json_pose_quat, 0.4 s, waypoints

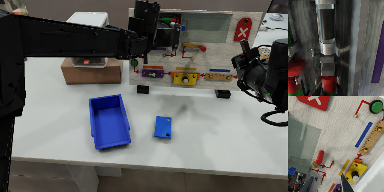R 409 -207 221, 96 5 -27, -22 -47 -85, 30. L 561 49 236, 97 -4 -26, -26 1 -97, 15. Camera -30 33 483, 74 3 -67, 5 -100 1
{"right": {"position": [0.409, -0.207, 0.221], "rotation": [0.327, -0.693, 0.395, -0.507], "gripper": 0.030}, "left": {"position": [0.561, 0.049, 0.236], "rotation": [0.422, -0.549, 0.572, -0.440], "gripper": 0.015}}

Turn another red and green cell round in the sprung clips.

{"right": {"rotation": [0.326, -0.693, 0.395, -0.506]}, "left": {"position": [0.556, 0.050, 0.237], "rotation": [0.422, -0.549, 0.571, -0.441], "gripper": 0.005}}
